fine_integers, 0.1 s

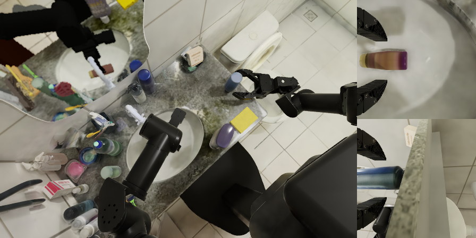R 341 -248 84, 64 76 12, -77 64 1, 77. L 350 120 -61, 1 0 -100, -94 -34 -1, 80. Camera 252 142 912, 15 -14 -98, -65 -76 0
34083,-24799,8435,-6237,13512,7220,7691,35049,12028,-6057,-25640,17997,-121,7967

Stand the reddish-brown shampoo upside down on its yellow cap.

33025,-26176,8445,-6240,13518,7196,7726,35001,12153,-7793,-25626,17990,8,8022
